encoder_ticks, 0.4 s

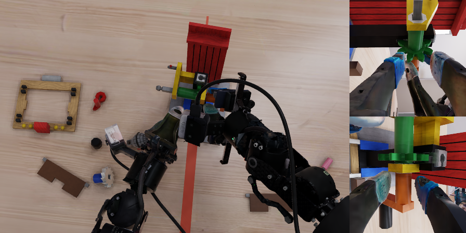R joints 26 30 -57 83 -19 15 -21, 358 -29 126, 66 42 -62, 71 -6 70, 26. L joints 4 4 9 57 -84 -38 10, 327 25 121, 92 -38 1, -1 0 100, 26. Camera 45 9 909, 33 3 -94, 9 -100 0
2340,2388,1404,2993,1830,2223,1806,26,2092,2092,2146,2699,1096,1611,2162,26

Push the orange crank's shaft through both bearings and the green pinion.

2322,2427,1408,3061,1848,2232,1780,26,2153,2039,2132,2861,1130,1704,2163,26
